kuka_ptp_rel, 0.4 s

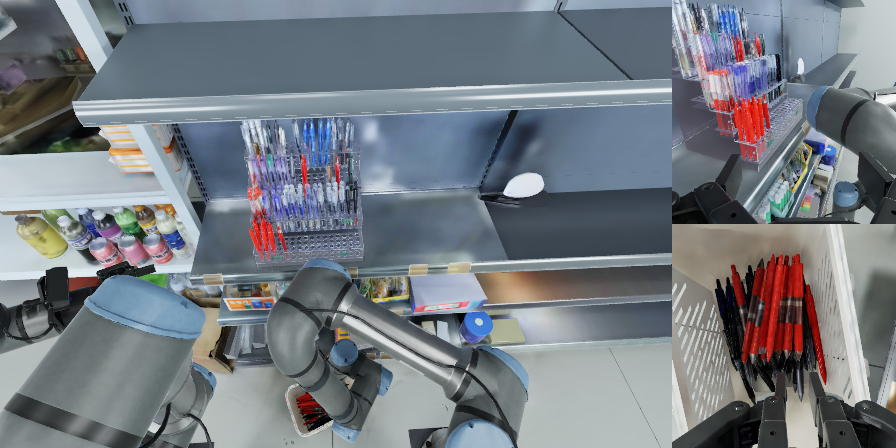R joints -33 -175 -121 33 96 -45, 293 -48 185, -3 15 -99, 98 20 0, 19. L joints -19 -75 -125 -146 47 169, 326 290 884, 41 -89 -18, -91 -42 0, 88. Camera -44 -58 1525, 62 -3 -78, -5 -100 -1

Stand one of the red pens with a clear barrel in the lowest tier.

R: PTP_REL {A1 -1.45, A2 -3.64, A3 4.77, A4 -7.25, A5 4.61, A6 10.67}
R: GRIP(19.9)
L: GRIP(87.6)
